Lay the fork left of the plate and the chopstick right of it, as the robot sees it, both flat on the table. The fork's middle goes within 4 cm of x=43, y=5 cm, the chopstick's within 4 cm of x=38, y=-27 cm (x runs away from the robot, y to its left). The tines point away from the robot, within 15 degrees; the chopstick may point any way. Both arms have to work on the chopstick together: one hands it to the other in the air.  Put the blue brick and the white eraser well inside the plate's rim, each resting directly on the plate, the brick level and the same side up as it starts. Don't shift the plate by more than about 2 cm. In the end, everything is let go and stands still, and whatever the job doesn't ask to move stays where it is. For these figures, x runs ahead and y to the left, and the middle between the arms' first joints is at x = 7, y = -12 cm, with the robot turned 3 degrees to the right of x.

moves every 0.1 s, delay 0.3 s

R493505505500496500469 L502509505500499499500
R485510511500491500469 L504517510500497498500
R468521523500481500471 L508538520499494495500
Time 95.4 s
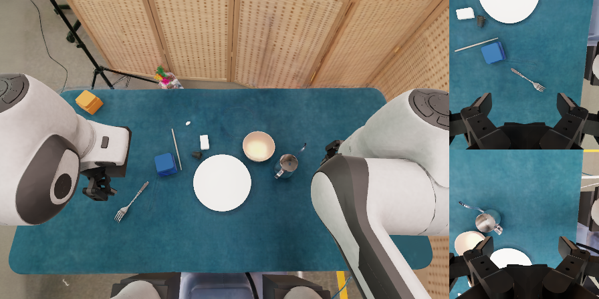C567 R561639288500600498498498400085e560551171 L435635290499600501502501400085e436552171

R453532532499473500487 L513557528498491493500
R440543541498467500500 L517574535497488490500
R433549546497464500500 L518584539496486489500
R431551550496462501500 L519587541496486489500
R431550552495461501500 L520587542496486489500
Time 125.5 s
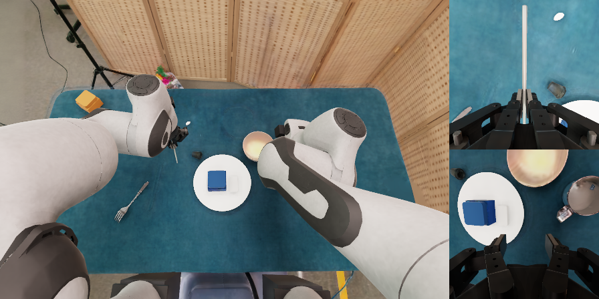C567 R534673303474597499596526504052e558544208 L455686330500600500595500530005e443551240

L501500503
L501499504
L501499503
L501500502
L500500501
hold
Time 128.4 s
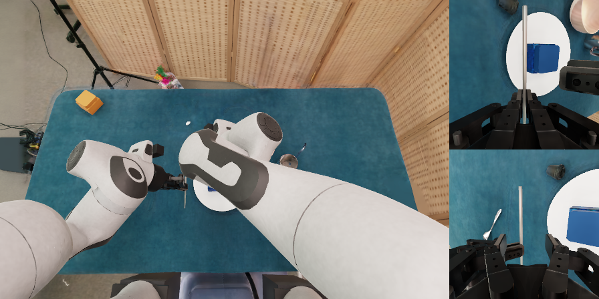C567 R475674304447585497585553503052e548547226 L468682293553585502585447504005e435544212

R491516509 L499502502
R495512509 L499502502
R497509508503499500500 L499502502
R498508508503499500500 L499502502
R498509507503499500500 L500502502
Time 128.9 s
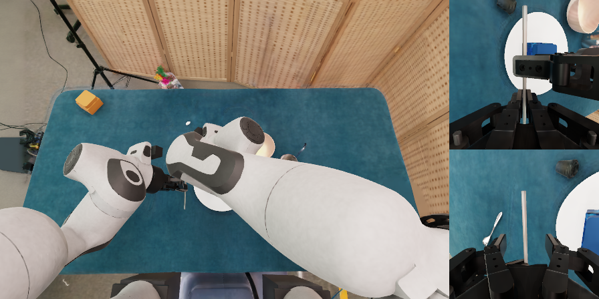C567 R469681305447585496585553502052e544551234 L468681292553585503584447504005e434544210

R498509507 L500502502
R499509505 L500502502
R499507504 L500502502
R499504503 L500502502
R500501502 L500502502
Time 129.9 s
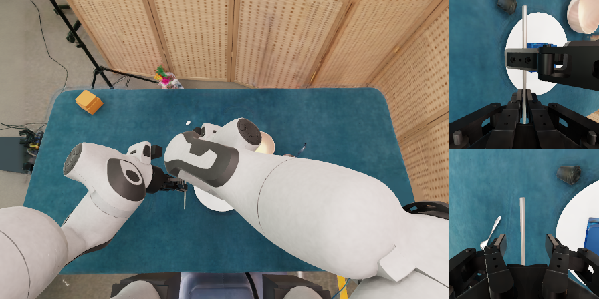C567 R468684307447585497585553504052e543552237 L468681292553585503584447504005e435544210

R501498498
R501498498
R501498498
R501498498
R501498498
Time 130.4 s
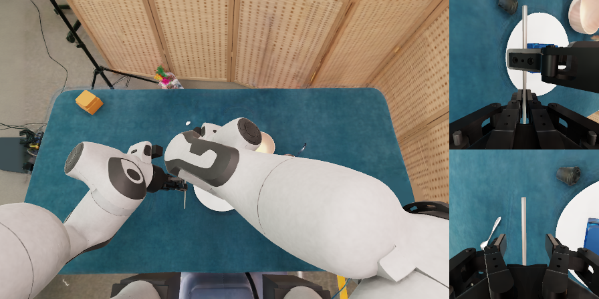C567 R468683307447585498585553504052e543552237 L468682293553585503585447505005e435544211

R501498498
R501498498
R501498498
R501498498
R501498498
R501499498
R501499498
R502500498
R501500499
R501501499
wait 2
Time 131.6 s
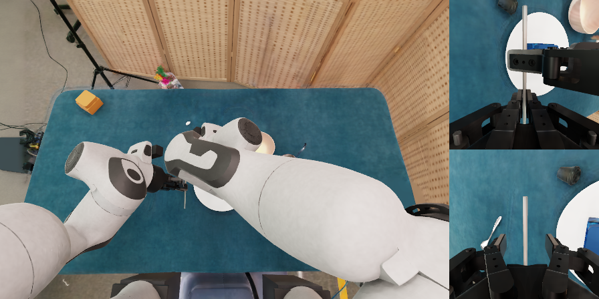C567 R468683307447585497585553504052e543552237 L468682293553585503585447505005e435544211

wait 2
R500500501500501500460
R500500501500501500460
R500500501500500500460
R500500501500500500466
R500500501500500500481
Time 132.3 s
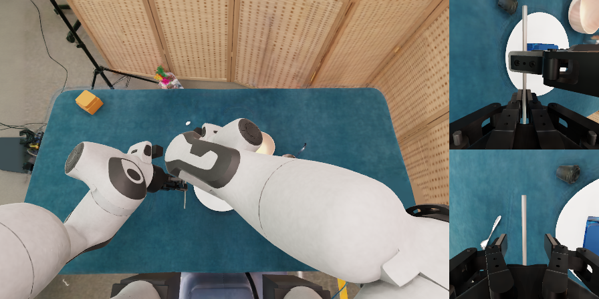C567 R468683306447585497585553504042e543552237 L468682293553585503585447504005e435544211

R500500501500500500491
R501501501500500500494
R500501501500500500494
R500501501500500500494
hold
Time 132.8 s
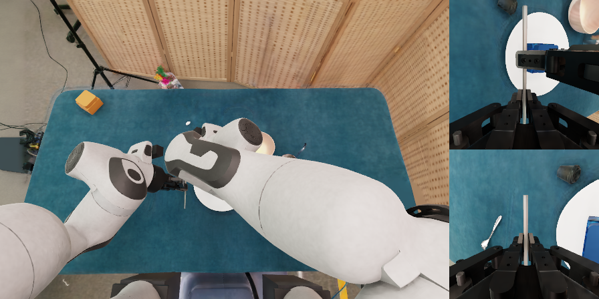C567 R468683306447585497585553504006e543552237 L468682293553585503585447504005e435544211

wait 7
L499500500500500500527
L499500500500500500527
L499500500500500500526
L500500499500501500514
hold
L502501499
L502501499
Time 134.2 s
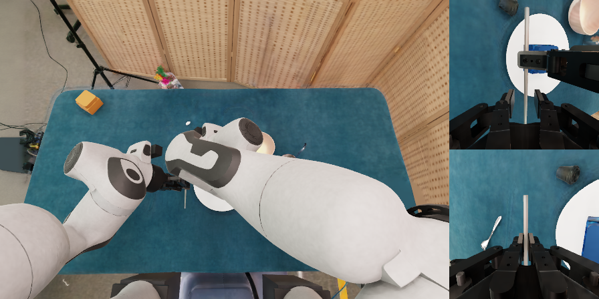C567 R469683307447585497585553504006e543552237 L467681293553585503585447505030e435544211

L502501499
L502501499
L502501499
L502501499
L502501499
L494491499
L487482499
R510498500 L460483500500508508500
R520497501 L436485501501515515500
R544497497500500496494 L417500502503522522500
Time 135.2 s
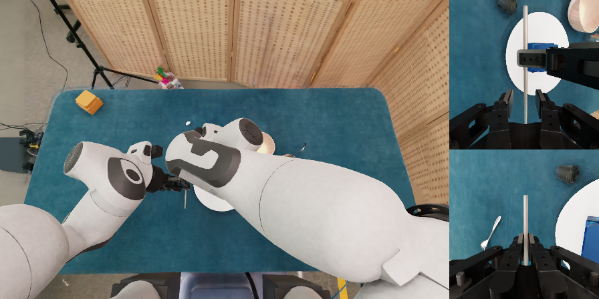C567 R469683307447585497585553503006e544552237 L467681292552585501585448501031e434544210

R566496492500500492494 L410515503505526526500
R585497482500499485494 L414531504507528527500
R594496472500499481494 L419542505509530527500
R594497463500501478494 L438553504509527523500
R592498457500502477494 L455560502508524519500
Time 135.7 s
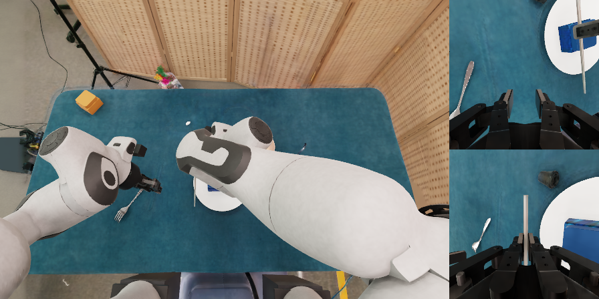C567 R482686309452588498588548505006e546551235 L438681291525597494592474472031e433544208

R590503456500502476494 L475555501504516512500
R590506458501502476494 L488548502501509506500
R579518463502503477494 L495532504500504503500
R569527469502503479494 L496519507
R547534477502503485494 L496509508
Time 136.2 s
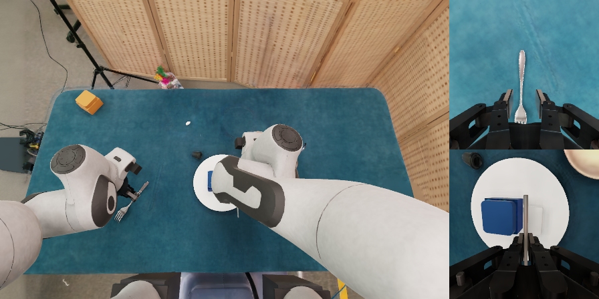C567 R515689299480598497598520507006e552547226 L422697290502600500584499447031e433545219

R528538484501502490494 L496504509
R513535491501502495494 L496503509
R505533496500502498494 L496503509
R502526498 L496504507
R503520500 L496505505
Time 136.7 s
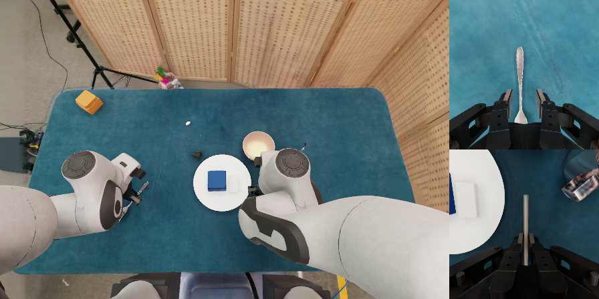C567 R533699292499600500600501506006e555546225 L422701289501600500584499445031e433546227

R502513502 L497505502
R502509502 L499504501
R501505502 L500502500
R501503501
R500502501
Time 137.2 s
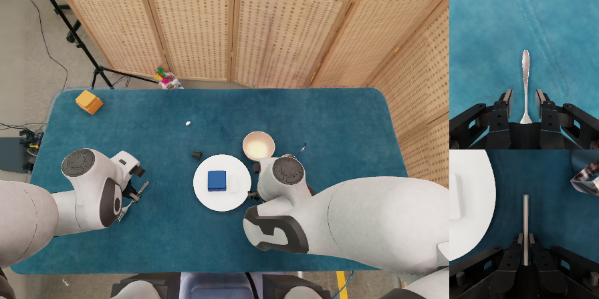C567 R534707290499600500600501506006e554550236 L421702291500600500584500445031e432547229

L501498500
L501498499
L501498499
L501498499
L501498499
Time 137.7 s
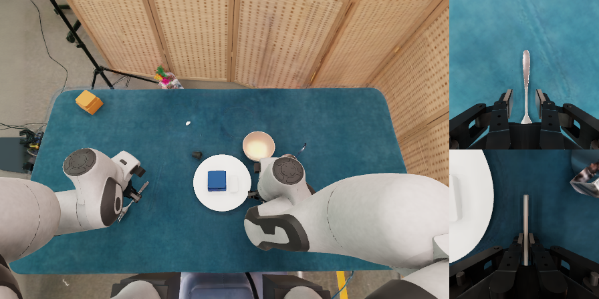C567 R534708291499600500600501506006e554550237 L421703291500600500584500445031e432547230

L501498499
L501498499
L501498499
L501498499
L501498499
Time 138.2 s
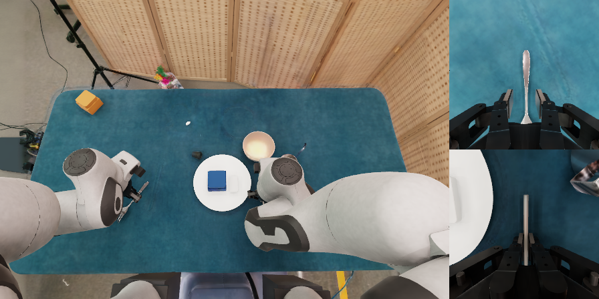C567 R534708291500600500600500505006e554550237 L421703291500600500584500445031e432547230

L501498499
L501498499
L501498499
L501498499
L501499498
L501499498
L501500498
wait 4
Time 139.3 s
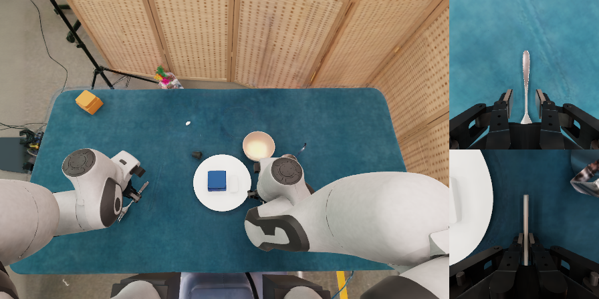C567 R534708291500600500600500505006e554550237 L421702291500600501584500445031e432547229

R500499500500500500530
R500499500500500500530
R500499500500500500530
R500499500500500500518
R500499500500500500506
hold
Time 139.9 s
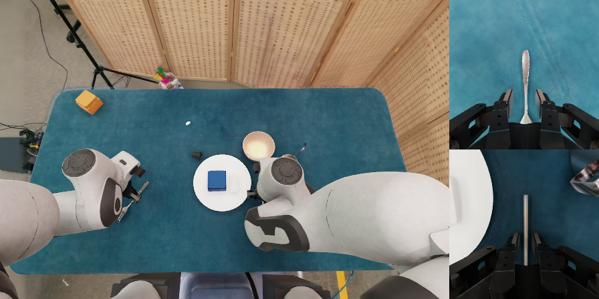C567 R534708291500600500600500505024e554550237 L421702291500600500584500445031e432547229

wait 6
R500496500 L500503501
R500493500 L500506501
R500492499 L501508501
R501489499 L501511502
R502487498 L501514502
R502486498 L501516502
R503485497 L501518503
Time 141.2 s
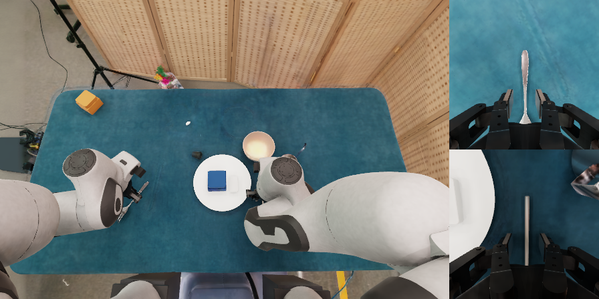C567 R533708291500600501600500505036e554550237 L421702291500600500584500445031e432547229

R503485497 L502519504
R503486496 L502519504
R503486495 L501518505
R503486495 L500516505
R504486494 L499514506
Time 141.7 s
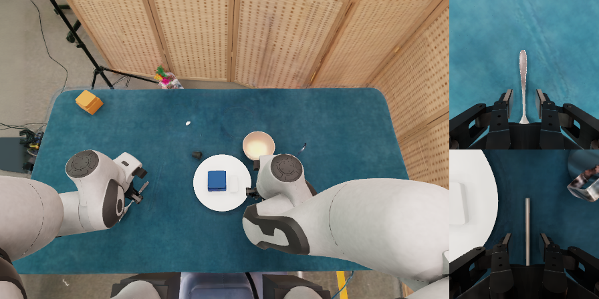C567 R533704292500600501600500504036e554549233 L422705290500600500583500444031e432547232

R504489494 L499513506
R504492494 L499513507
R504494493 L499513507
R504496492 L498514506
R504497492 L498514506
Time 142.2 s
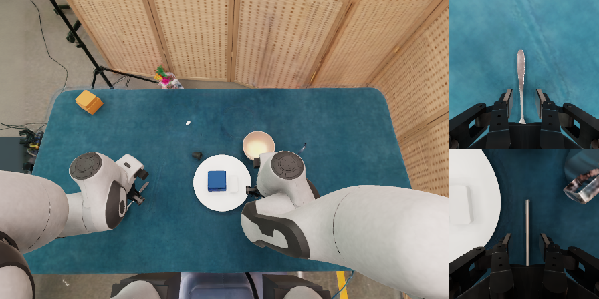C567 R533701293500600501600500504036e555548230 L422706290500600500583500444031e432548234

R504496492 L498514506
R504496494 L498514506
R503496496 L497514506
R501497498 L497515506
L497515506
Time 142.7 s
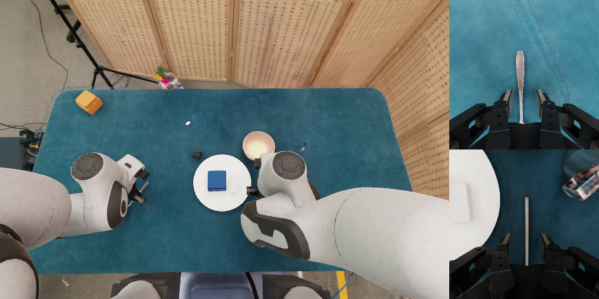C567 R534701292500600500600500504036e555547229 L423707290500600500583500445031e432549235

L496515506
L496515506
R499502501 L496514506
R499502501 L495514506
R499502501 L495514506
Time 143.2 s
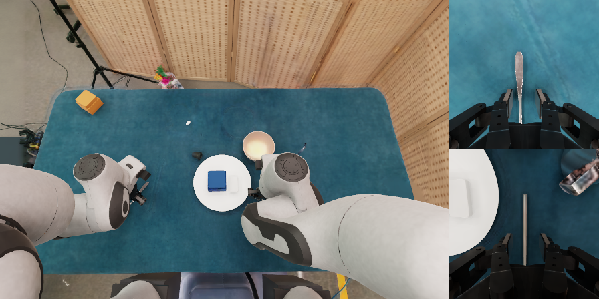C567 R534700291500600500600500505036e555546226 L423709290500600500583500445031e432550237

R499502501 L495514506
R499502501 L495515505
R500500500 L500500500
hold
hold
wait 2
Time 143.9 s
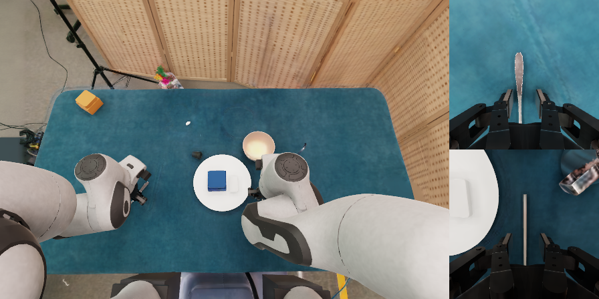C567 R534700291500600500600500504036e555546226 L423710290500600500584500445031e432550238

hold
hold
hold
hold
hold
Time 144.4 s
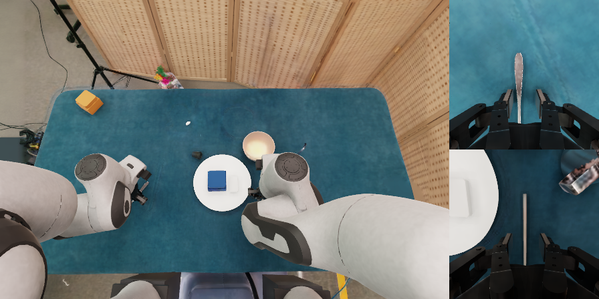C567 R534700291500600500600500504036e555546226 L423710290500600500584500446031e433550238

hold
hold
hold
hold
R500489501500500500540 L499500499499500500469
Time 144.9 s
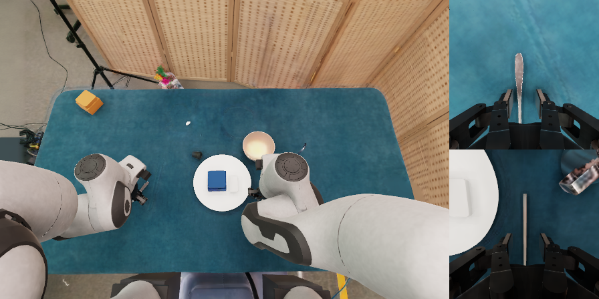C567 R534700291500600500600500505036e555546226 L423710291500600500584500445031e433550238

R500478501500500500540 L499499500499500500469
R499456501501500500540 L499499500499500500471
R499436501502500499534 L498499499499500500485
R498428500503499499522 L498499499499500500493
R498428498503499499510 L499499499499500500493
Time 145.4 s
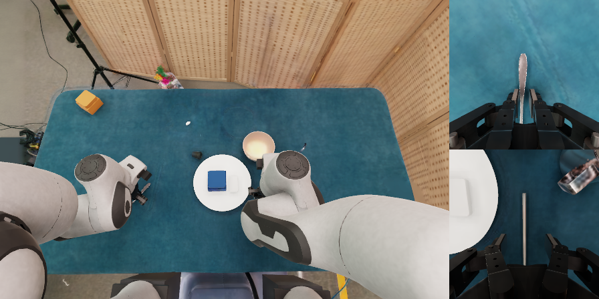C567 R535698291499600498600501504056e555546223 L424709291500600500583500445011e433550238

R499442497503499500500 L499491499499500500493
R500457496 L499482499
R501477497 L500465499
R502490498 L500451498
R502498499 L500448498
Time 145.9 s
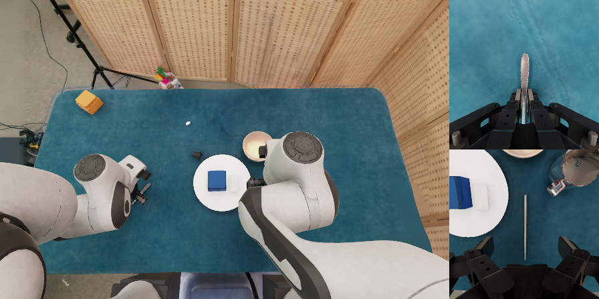C567 R534675291500600499600500505084e557544200 L423709291500600501584500445007e433549236

R501501499 L500451497
L500467495
L498483494
L497495494499498502493
L496501495498498502493
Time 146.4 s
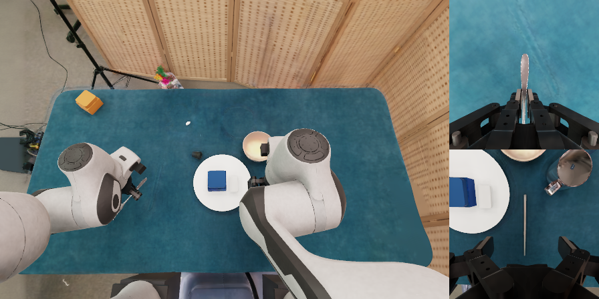C567 R534671291500600500600500505084e558544194 L424693292502600501582499443007e433545220

R501502499 L495502496498498502493
R501502499 L495501498498498503493
L496501499498498502493
L497500500
L498500501
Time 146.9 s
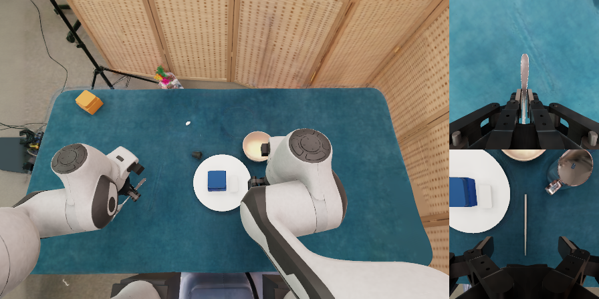C567 R534671291499600500600501505084e558544194 L424692290502600501583499444007e433544214

L498500502
L499499503
L499499503
L499500502
hold
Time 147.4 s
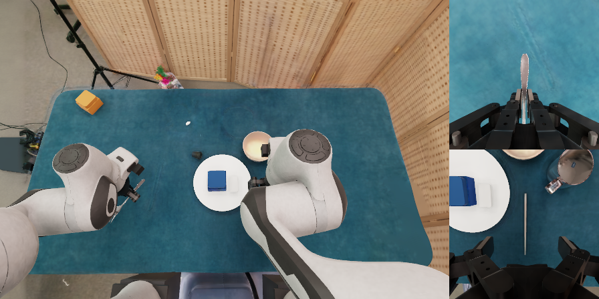C567 R534671290499600500600501505084e558544194 L424692290501600500584499445007e433544214

hold
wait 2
L506501500500513500493
L512501500500527500493
L520501500500539500493
L525501499500545500493
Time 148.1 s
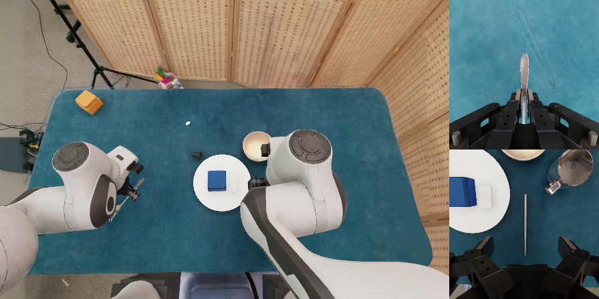C567 R534671291499600500600501505084e558544194 L423691290501600500583500445007e433544214

L527501498500548500493
L526501497500549499493
L525501497500550499493
L525501497500550499493
L525502496500550499493
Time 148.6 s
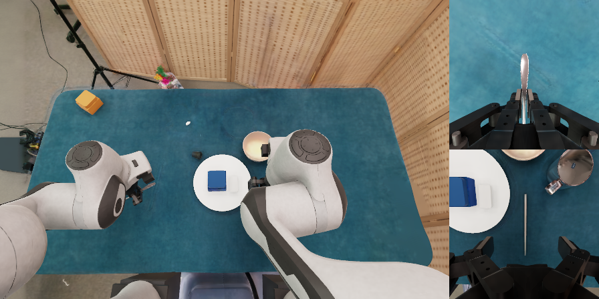C567 R534671291499600500600501505084e558544194 L430691291500600500549500413007e434544214

L525502496500550499493
L525504496500550499493
L525505496500550499493
L524508496500550500493
L523510497500550500493
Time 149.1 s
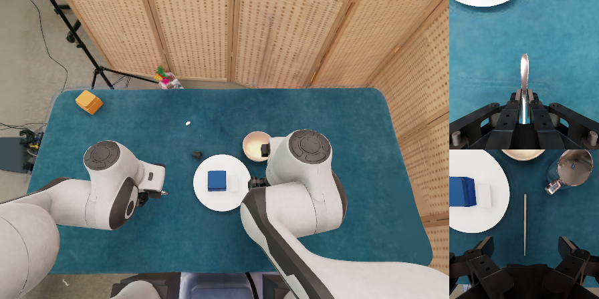C567 R534671291500600500600500505084e558544194 L439691291500600500488499401007e434544214

L522513498501550499493
L521516500501550499493
L518520501501550499493
L516522501501549499493
L513525502501549499493
